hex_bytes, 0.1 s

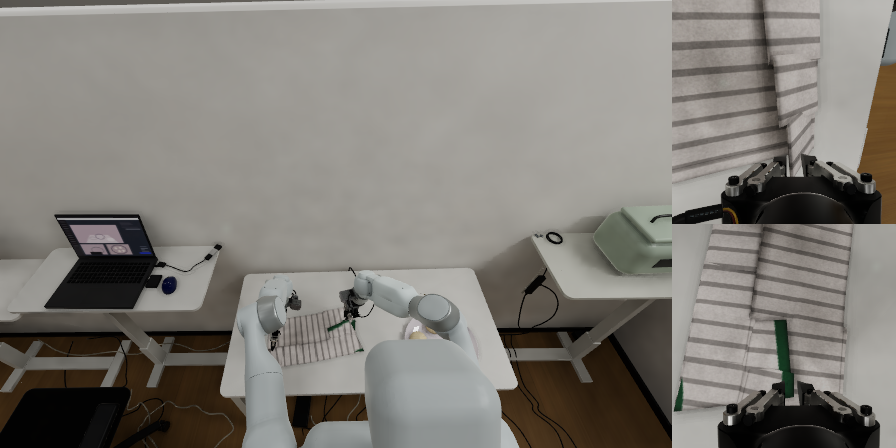R 16 1296 687, -27 96 4, -30 -12 95, 15. L -288 1297 559, -20 88 -43, 14 -41 -90, 16. Camera 1356, -1 72 70, 100 2 0

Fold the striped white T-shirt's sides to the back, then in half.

8087F07768297F27FDA548058047897EF8017FE95C
